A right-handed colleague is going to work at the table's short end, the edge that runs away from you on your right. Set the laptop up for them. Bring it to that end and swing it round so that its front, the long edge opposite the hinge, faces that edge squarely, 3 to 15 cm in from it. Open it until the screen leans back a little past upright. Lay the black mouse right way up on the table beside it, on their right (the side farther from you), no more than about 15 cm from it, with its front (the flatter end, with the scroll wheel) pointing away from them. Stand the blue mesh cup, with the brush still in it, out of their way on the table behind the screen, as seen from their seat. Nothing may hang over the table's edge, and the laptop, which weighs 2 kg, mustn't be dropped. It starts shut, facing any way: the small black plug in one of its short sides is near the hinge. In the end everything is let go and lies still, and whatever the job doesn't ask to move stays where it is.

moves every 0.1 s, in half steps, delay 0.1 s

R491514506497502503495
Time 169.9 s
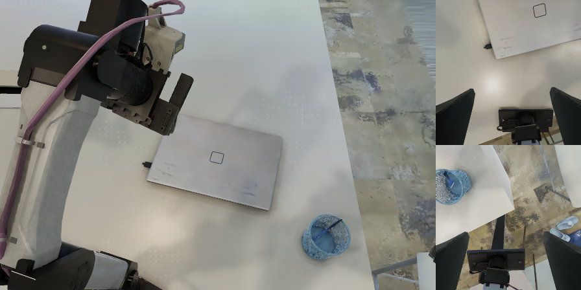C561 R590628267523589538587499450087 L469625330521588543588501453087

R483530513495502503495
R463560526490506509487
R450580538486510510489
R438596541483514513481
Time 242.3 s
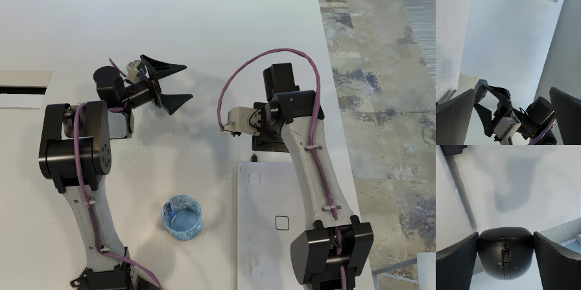C561 R539677350500593536508464593063 L479664384584504553488404526086

R505520497495496495490
R504520493494496493490
R504520493494496493490
R504520493494496493490
R504520493493496496490
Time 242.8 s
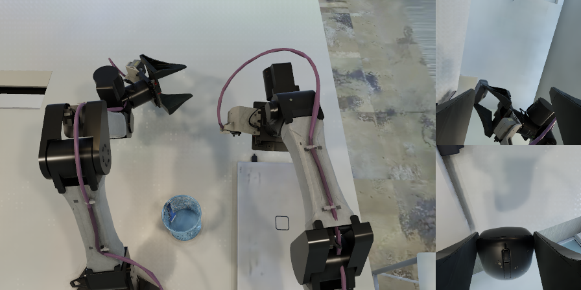C561 R539677350501593537507463593063 L479664384584504554488404526086

R504520493493496496490
R504520493495496495490
R505518497495496495490
R505520495495496495490
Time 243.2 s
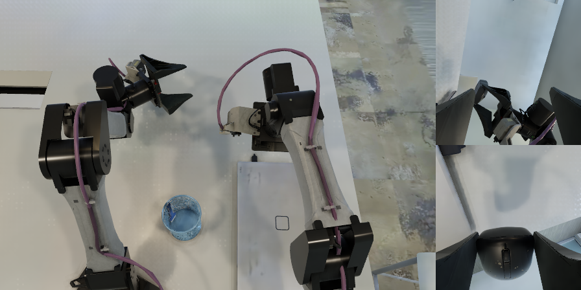C561 R539677350501593536507464593063 L479664384584504554488404526086

R504518493495496495490
R505518495495496495490
R505518495495496495490
R504518493495496495490
R506518492495496495490
R504518493495496495490
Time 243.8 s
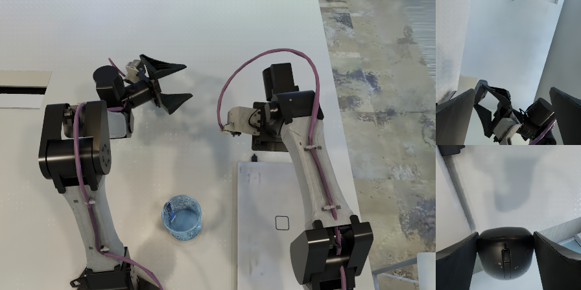C561 R539678350501593536507464593063 L479664384584504554488404526086

R504516493495496495490
R507514494495496495490
R505514495495496495490
R505514495495496495490
R505514495495496495490
R505514497497496495490
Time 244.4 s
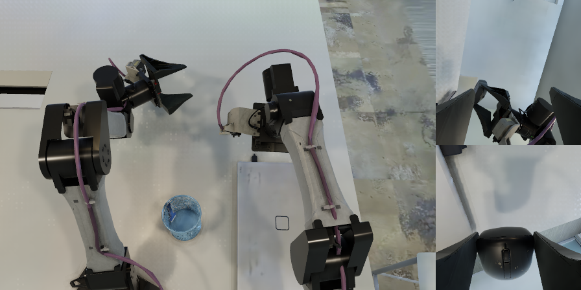C561 R539678350501593536507464593063 L479664384584504554488404526086

R505514497497496495490
R505528511499496496490
R507544525501496496490
R508566537503496495490
R509586541500496494490
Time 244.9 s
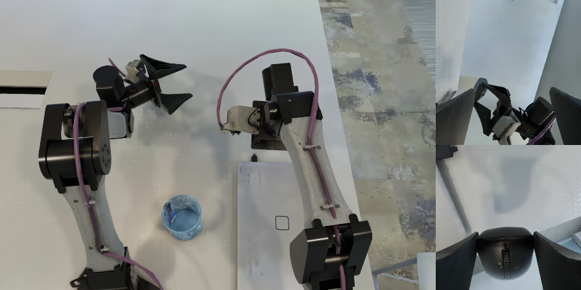C561 R538680354500592540507460592063 L479664384584504554488404526086

R510586524495496495490
R511578510490498494490
R511556503493498496490
R511540503495498495490
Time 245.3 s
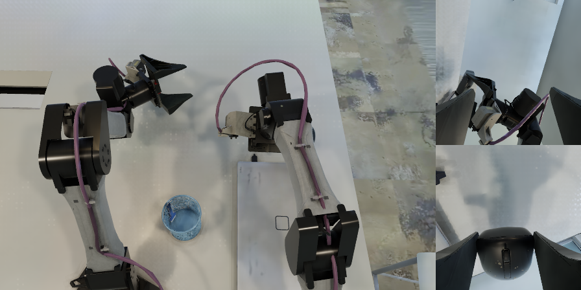C561 R538691357501593537506463593063 L479664384584504554488404526086

R511536503495498495490
R513540501493498496490
R514544496493498496490
R511542495493498496490
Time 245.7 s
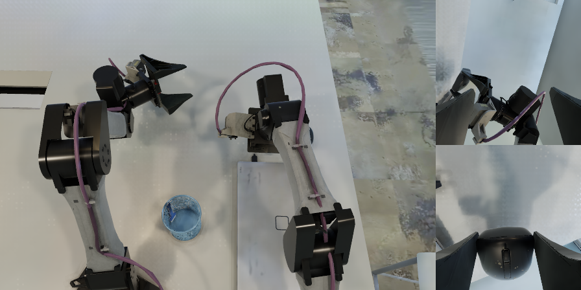C561 R538694358501593537506463593063 L479664384584504554488404526086

R511536495493498496514
R512536491490498494514
R512534491492498494512
R513530493493498496500
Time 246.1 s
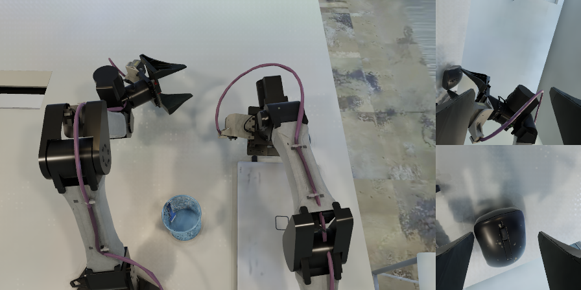C561 R538695358501593537506463593076 L479664384584504554488404526086

R513528493493498496500
R512528491493498496500
R512528491493498496500
R512528491493498496500
R512528491493498496500
R512508489495498495500
R509486487497498497500
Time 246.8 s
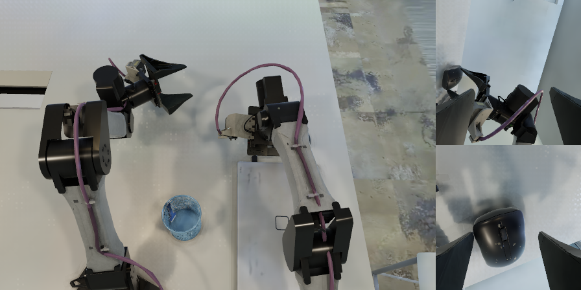C561 R538696358501593537506463593076 L479664384584504554488404526086

R511442479504504501500
R513400472510510506500
R529394439508542521500
R547400409507574535500
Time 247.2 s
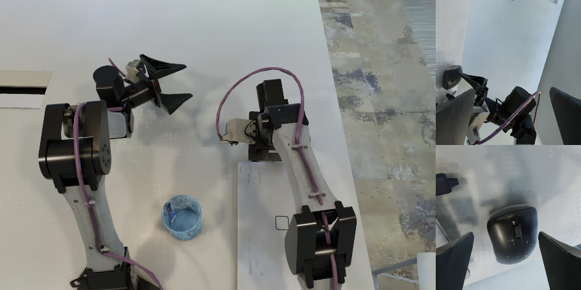C561 R539694354502594534507466594076 L479664384584504554488404526086

R561444377496604549505
R566486359486622557505
R558514352480630559506
R550522351478634557500
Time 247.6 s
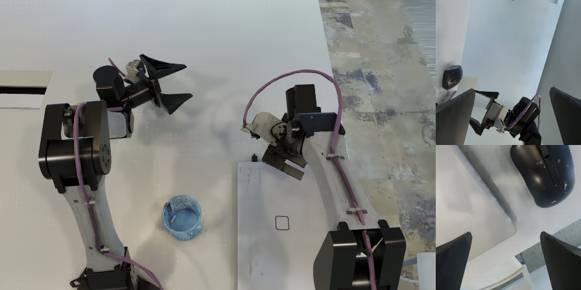C561 R550687335501596529555475579081 L479664384584505554488404526086

R542512361480630551500
R536504371483626546500
R522498401489606536500
R507498426491586529500
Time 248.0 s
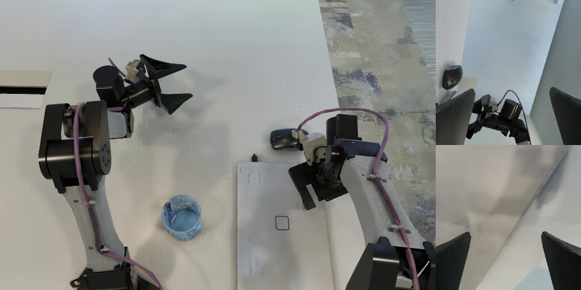C561 R562693310496599514597500523083 L479664384584504554488404526086

R489500457497558521500
R476500473500538516500
R472498487503524512500
R469496492504516509500
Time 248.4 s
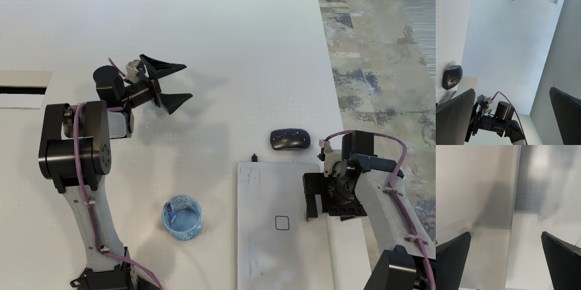C561 R562696305494599512600506500083 L479664384584504554488404526086

R471500493504510507500
R469504494502506506500
R471504493500504506500
R477504492498502507500
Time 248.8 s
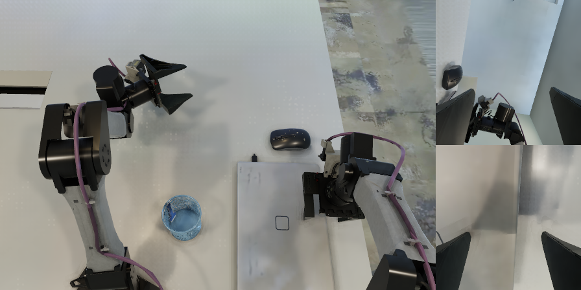C561 R561696305494599515600507496083 L479664384584504554488404526086

R481504491498502507500
R481504491
R481504491
R483504490
R483504490
R483504490
R483504490
R483504490
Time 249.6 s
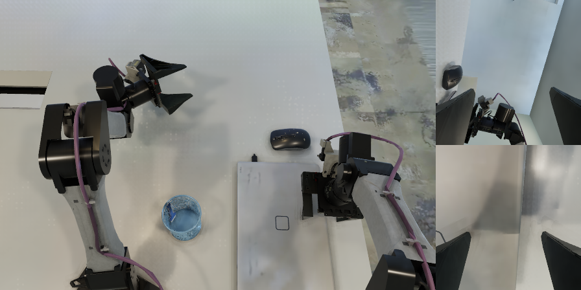C561 R560696305493599515600508495083 L479664384584504554488404526086

R485504490
R487502491
R492502492
R492502492
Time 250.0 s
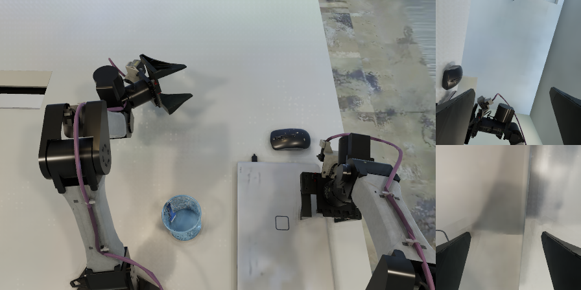C561 R559697305491598515599510494083 L479664384584504554488404526086

R494502491
R494502491
R492502494
R493502498
R485502498
R475502498
R463500499500500506500
R454500498499498513500
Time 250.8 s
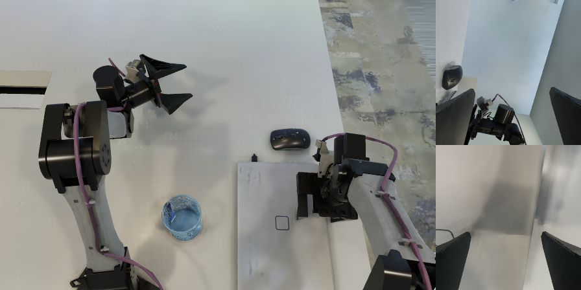C561 R556697305490598515599510495083 L479664384584504554488404526086

R446496498501498518500
R440494499500496523500
R442494499500496523500
R444494498500496523500
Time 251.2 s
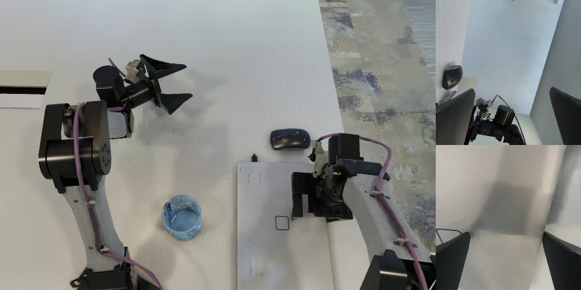C561 R554697305489598514599512496085 L479664384584504554488404526086

R444494498500496523500
R444494498500496523500
R444494498500496523500
R444494498500496523500
R444494498500496523500
R444494498500496523500
R435486498501496527500
R427480498501496529500
R426472503501496529500
R427464507503496528500
R428458511506496530500
R427454513506496530500
R427448515506496530500
R426444519508496529500
R427442523510496529500
R427440528511496528500
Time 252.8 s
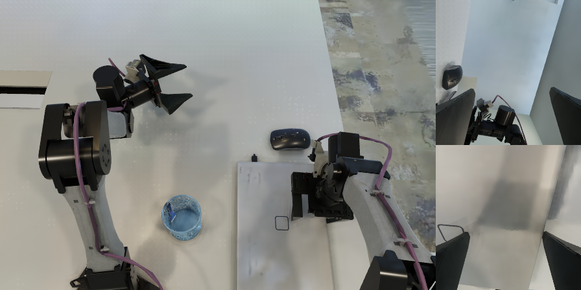C561 R554695304489599512599512495086 L479664384584504554488404526086

R425440530513496527500
R426438532514496529500
R423432530516496531500
R421426531517494533500
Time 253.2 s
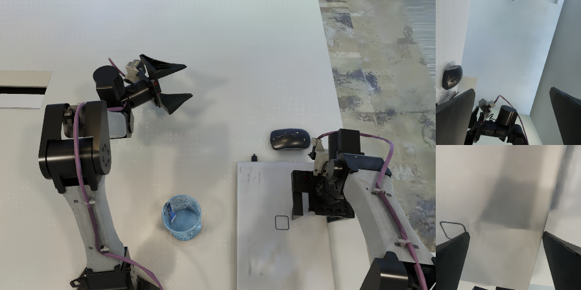C561 R553693304489599511599511495085 L479664384584504554488404526086

R421432529516494531500
R421434531519496532500
R423440529517496533500
R423440529516494531500
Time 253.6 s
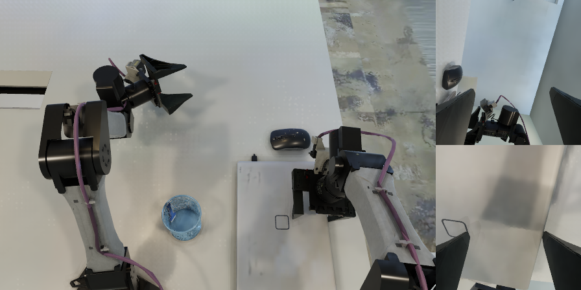C561 R553692304489599511599512495085 L479664384584504554488404526086

R423440529516494531500
R423442529517496533500
R423444529517496533500
R423444529516494531500
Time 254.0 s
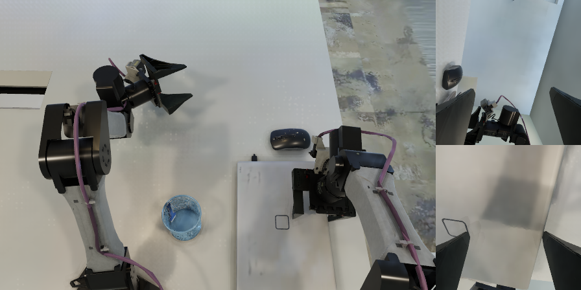C561 R553691304489599511599512495085 L479664384584504554488404526086

R412432527518494539500
R404418527518494547500
R401398526519494555500
R397380527520496561500
R395362525523496571500
R391346525524498576500
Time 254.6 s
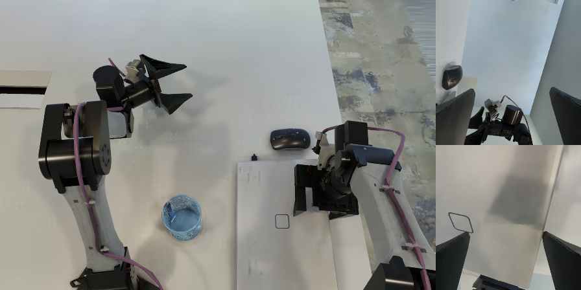C561 R553686304484598510598517493086 L479664384584504554488404526086

R386328524529498577500
R382318525530500575500
R370318524527500571500
R361326520520500567500
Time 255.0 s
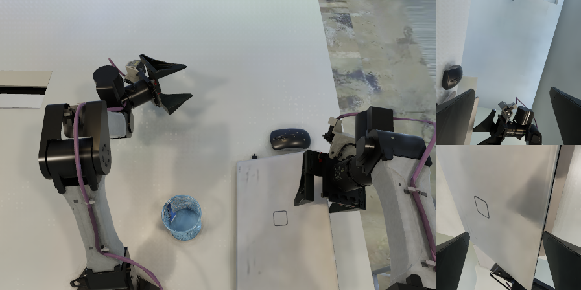C561 R549669305468593515594534491086 L479664384584504554488404526086

R351346514517498564500
R343366508514496560500
R345388499509496560500
R353396493506498556500
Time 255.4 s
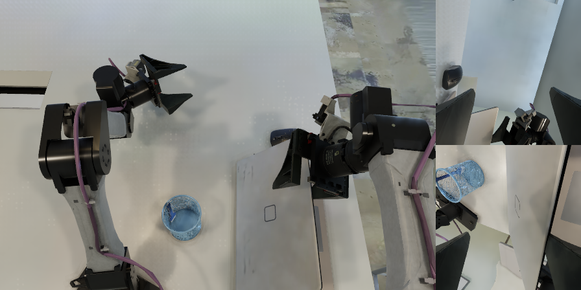C561 R530652308447583519583555493085 L479664384584504554488404526086

R356406494505498544500
R355416490501496535500
R352436489498496525500
R357450492497498519500
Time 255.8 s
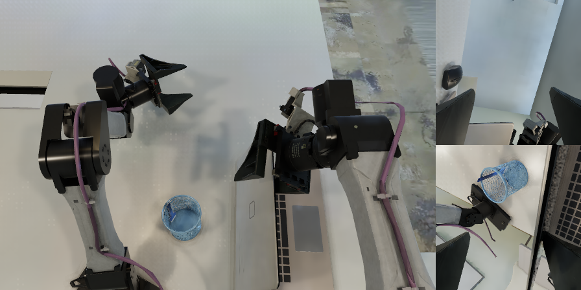C561 R509646309437575519576565496085 L479664384584504554488404526086

R377464495496500516500
R398478498493502512500
R427486505494502508500
R444496508495504505500
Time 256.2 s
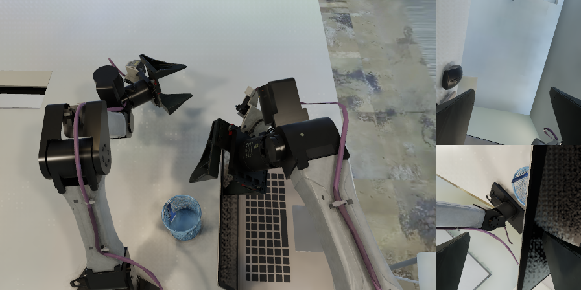C561 R491644307433573516573568496085 L479664384584504554488404526086

R464496512
R478496510
R513494511
R538494513504502501500
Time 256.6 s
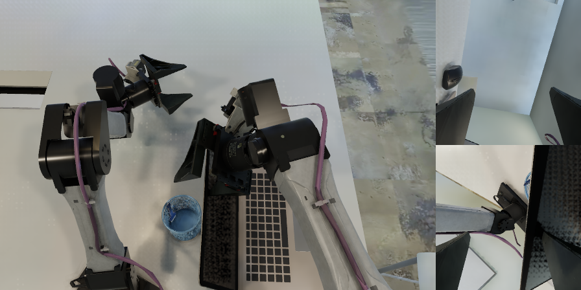C561 R487644307432572516572569494085 L479664384584504554488404526086

R587488515509500502500
R628482516515498502500
R655474515519496503500
R658466512526492504500
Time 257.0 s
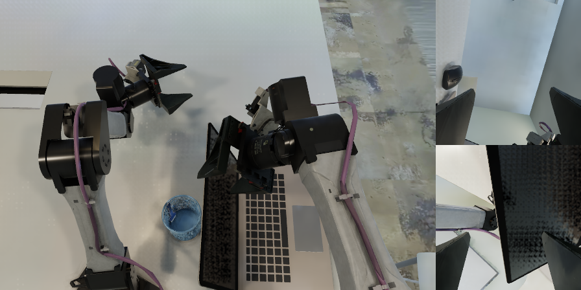C561 R501645309433573517572568489085 L479664384584504554488404526086

R639458511532488504500
R622458518536486505500
R591474517530486505500
R569486519523488502500
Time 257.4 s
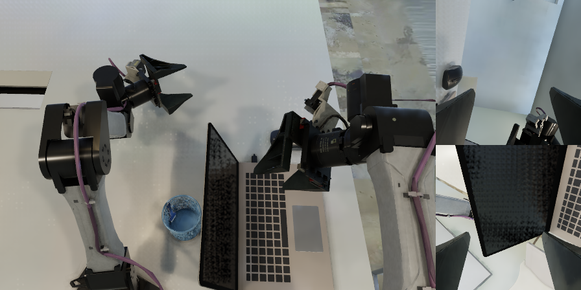C561 R527640309433570523571570495085 L479664384584504554488404526086

R545490515519488503500
R532486512517490502500
R519486509515492502500
R513488509513496503500
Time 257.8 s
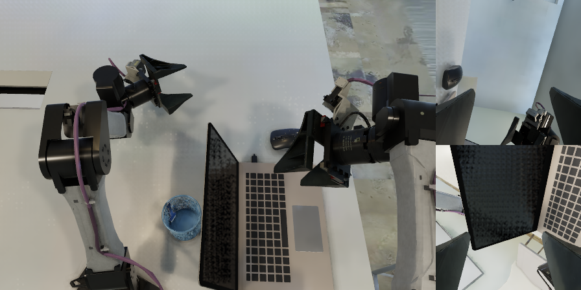C561 R532640310432569523571570499085 L479664384584504554488404526086

R508490508509496504500
R508490508507498502500
R508490508507498502500
R508492508507498502500
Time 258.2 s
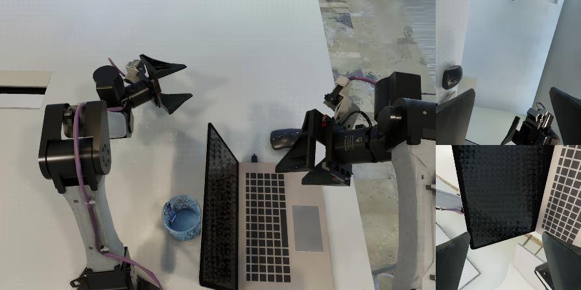C561 R532639310431569524571570501085 L479664384584504554488404526086

R508492508507498502500
R508492506507498502500
R508492508507498502500
R508492506507500502500
R508492506507500502500
R508492506507500502500
R508492506505500503500
R507492504505500503500
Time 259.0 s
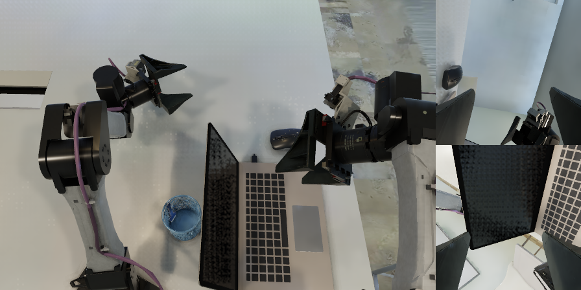C561 R532639310431569524571570502085 L479664384584504554488404526086

R508492506505500503500
R508492506505500503500
R508492506505500503500
R508492506505500503500
R508492506505500503500
R505492505
R503494503
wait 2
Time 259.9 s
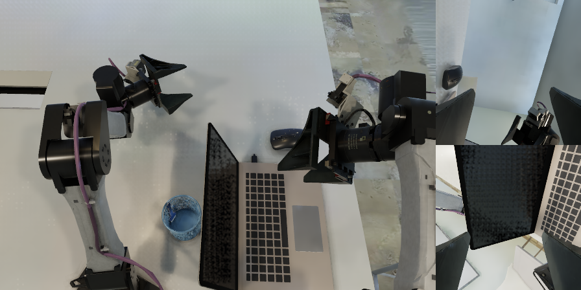C561 R533638311431568525570571503085 L479664384584504554488404526086

hold
hold
hold
hold
hold
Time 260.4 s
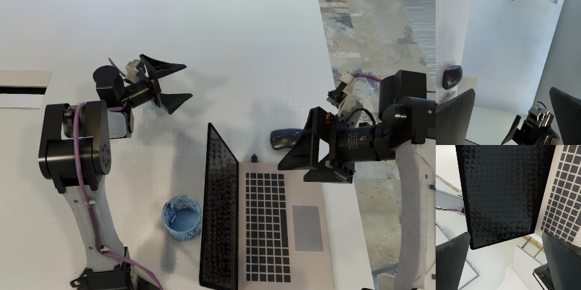C561 R533638311431567525570571504085 L479664384584504554488404526086

hold
hold
hold
hold
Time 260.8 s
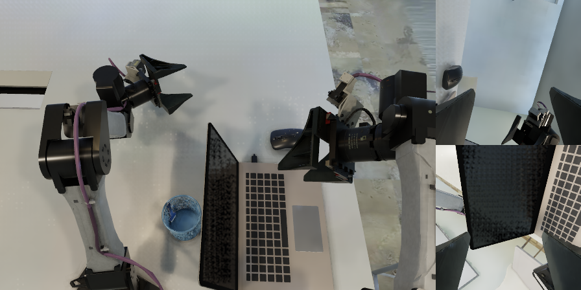C561 R533638311430567525570571504085 L479664384584504554488404526086

hold
hold
hold
hold
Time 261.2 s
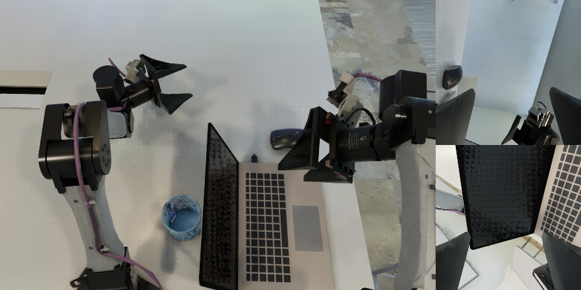C561 R533638311430567525570571504085 L479664384584504554488404526086

done
